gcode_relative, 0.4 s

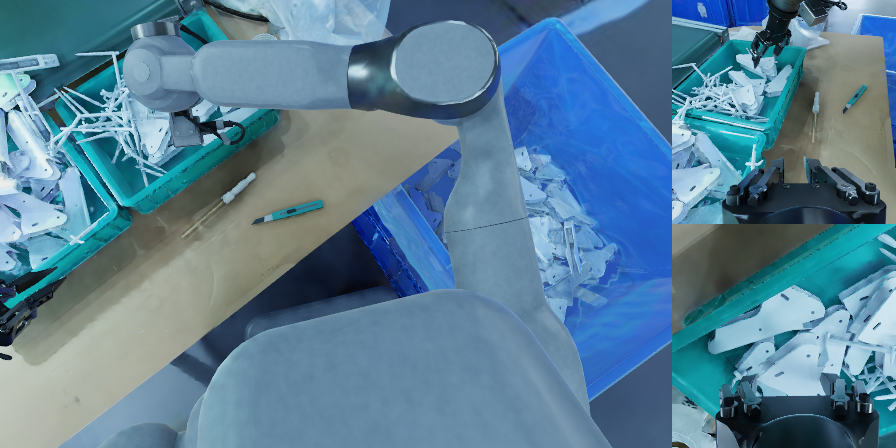R 600 112 72, 43 0 -90, 8 100 4, 66. L 290 361 181, 51 -57 -64, -75 -67 0, 21. Camera 109 -25 857, 23 -6 -97, -23 -97 0

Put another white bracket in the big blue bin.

T1 G91 G1 X-0.5 Y-0.8 Z34.4 A-0.1 B-4.7 C0.5 S44.1
T2 G91 G1 X0.0 Y0.0 Z0.0 A0.0 B0.0 C0.0 S22.0
